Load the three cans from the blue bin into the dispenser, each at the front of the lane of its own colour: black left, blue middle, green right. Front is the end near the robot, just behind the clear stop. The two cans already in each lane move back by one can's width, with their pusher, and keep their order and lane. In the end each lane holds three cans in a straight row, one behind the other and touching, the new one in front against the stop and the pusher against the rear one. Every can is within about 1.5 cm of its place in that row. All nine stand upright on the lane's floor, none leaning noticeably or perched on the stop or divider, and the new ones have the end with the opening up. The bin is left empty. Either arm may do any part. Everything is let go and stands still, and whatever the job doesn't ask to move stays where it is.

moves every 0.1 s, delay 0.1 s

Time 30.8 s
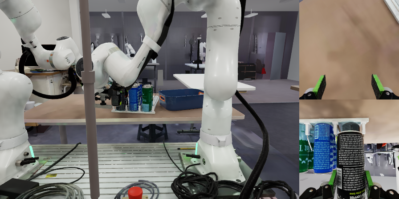C514 R454546490513541590401498516053e542447427 L404555542518586548584512447084e356446419

R500499509
R501499517
R503500528
R504501532
R505501534
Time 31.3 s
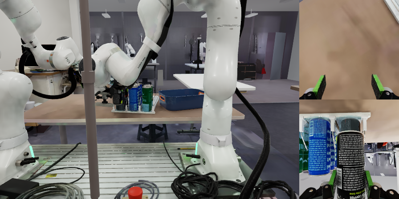C514 R455546497514541590401498516053e542447429 L404555542518586548584512447084e356446419

R506500536
R505499530
R505499524
R503500514
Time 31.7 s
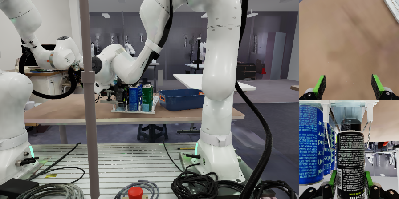C514 R457546510513541590401497516053e542447431 L404555542518586548584512447084e356446419

R502501510
R501505504
R501510502
R501516499
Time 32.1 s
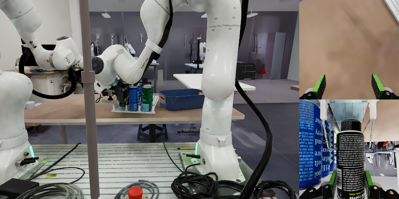C514 R458547512513541590401498516053e542447432 L404555542518586548584512447084e356446419

R501519496
R500519493
R500518492
R499512495
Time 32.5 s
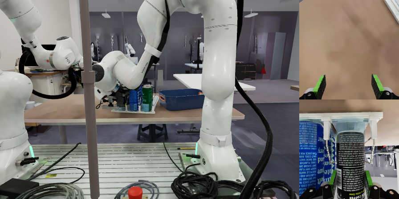C514 R458554510513541590401498516053e538448433 L404555542518586548584512447084e356446419

R499508497
R498504498
R498502499
hold
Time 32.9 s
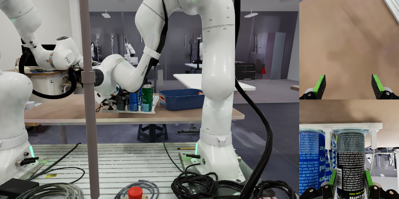C514 R458557508513541590401498516053e536449434 L404555542518586548584512447084e356446419

hold
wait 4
R500500500499500500514
R500500500499500500507
R500497494499500500507
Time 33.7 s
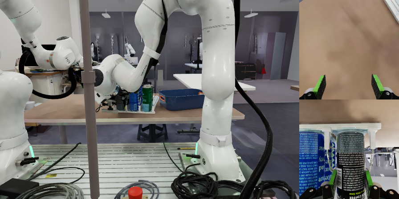C514 R457557508513541590401497516056e536449434 L404555542518586548584512447084e356446419

R500494489
R500484476500502502500
R502477467500505504500
R517467473499519519500
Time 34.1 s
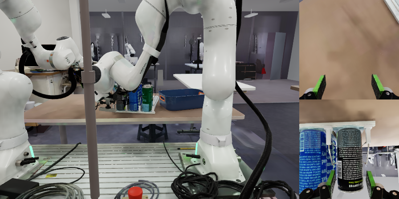C514 R456553502514542590402495517060e539448431 L404555542518586548584512447084e356446419

R532463485498531533500
R540465499499536536500
R541472502501538535500
R542480505503540532500
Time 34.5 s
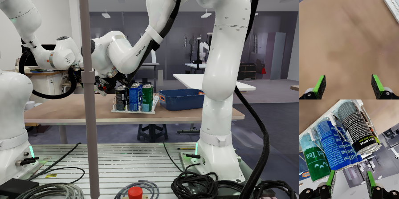C514 R469538497530553579432454557060e552445426 L404555542518586548584512447084e356446419

R541481507505541531500
R544485509506543528500
R545489510507544526500
R546495513508545524500
